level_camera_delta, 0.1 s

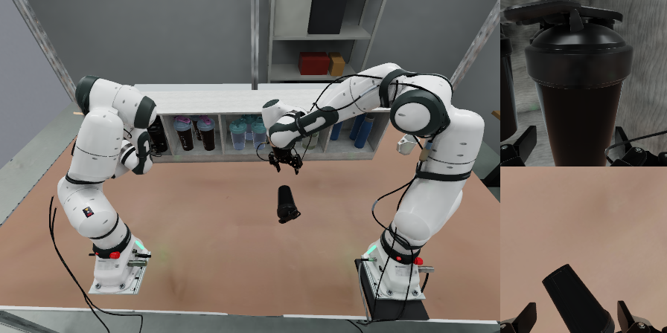R 167 797 766, 29 95 -13, 82 -31 -49, 89. L -527 840 1060, 31 23 92, 95 0 -31, 88. Camera 967, -1 70 71, 100 1 0

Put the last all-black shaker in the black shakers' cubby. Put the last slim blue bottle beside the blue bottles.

R517470511499520502500 L500492486501502500501
